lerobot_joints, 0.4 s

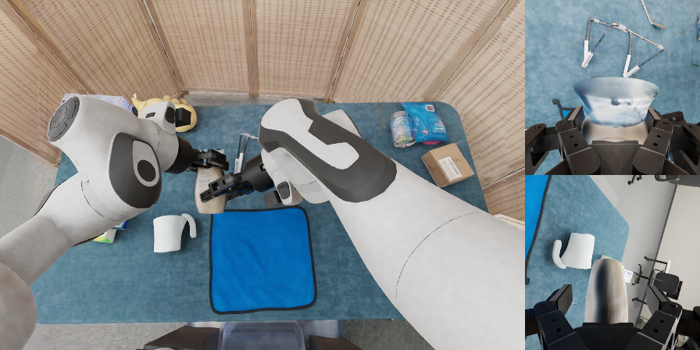R joints 5 10 18 -126 66 115 87, 420 126 253, -31 80 -51, -31 42 85, 80. L joints -6 -11 1 -143 -37 140 -25, 489 147 258, 19 -41 -89, -2 -91 42, 67. Camera 241 -3 866, 36 4 -93, 7 -100 -2
{"right_j1.pos": 5.0, "right_j2.pos": 10.0, "right_j3.pos": 18.0, "right_j4.pos": -126.4, "right_j5.pos": 66.1, "right_j6.pos": 115.0, "right_j7.pos": 87.1, "right_grip.pos": 94, "left_j1.pos": -6.4, "left_j2.pos": -11.2, "left_j3.pos": 0.6, "left_j4.pos": -142.9, "left_j5.pos": -37.0, "left_j6.pos": 139.9, "left_j7.pos": -24.6, "left_grip.pos": 78}

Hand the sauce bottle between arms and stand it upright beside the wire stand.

{"right_j1.pos": 5.4, "right_j2.pos": 11.9, "right_j3.pos": 18.4, "right_j4.pos": -125.6, "right_j5.pos": 67.1, "right_j6.pos": 115.8, "right_j7.pos": 86.0, "right_grip.pos": 94, "left_j1.pos": -6.4, "left_j2.pos": -11.2, "left_j3.pos": 0.6, "left_j4.pos": -142.9, "left_j5.pos": -37.0, "left_j6.pos": 139.9, "left_j7.pos": -24.6, "left_grip.pos": 32}
